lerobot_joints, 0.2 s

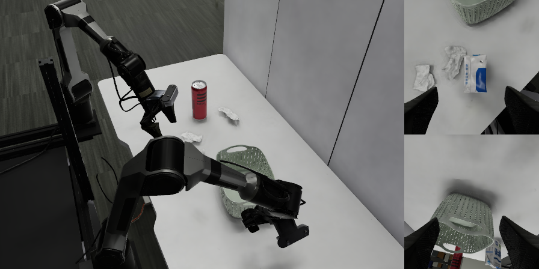R joints -20 111 -76 32 66 46, 372 -333 119, 14 47 -87, -97 -10 -21, 79. L joints -55 88 -54 13 36 -19, 228 37 149, 31 -29 -91, -68 -73 0, 86. Camera 20 -824 912, 26 70 -67, 93 -36 0
{"right_j1.pos": -20.0, "right_j2.pos": 111.1, "right_j3.pos": -75.7, "right_j4.pos": 31.7, "right_j5.pos": 65.6, "right_j6.pos": 45.8, "right_grip.pos": 79, "left_j1.pos": -55.3, "left_j2.pos": 88.3, "left_j3.pos": -54.3, "left_j4.pos": 12.9, "left_j5.pos": 35.9, "left_j6.pos": -18.9, "left_grip.pos": 86}

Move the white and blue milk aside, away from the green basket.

{"right_j1.pos": -22.6, "right_j2.pos": 114.3, "right_j3.pos": -77.5, "right_j4.pos": 34.7, "right_j5.pos": 67.3, "right_j6.pos": 56.2, "right_grip.pos": 80, "left_j1.pos": -55.3, "left_j2.pos": 88.3, "left_j3.pos": -54.3, "left_j4.pos": 12.9, "left_j5.pos": 35.8, "left_j6.pos": -19.0, "left_grip.pos": 86}
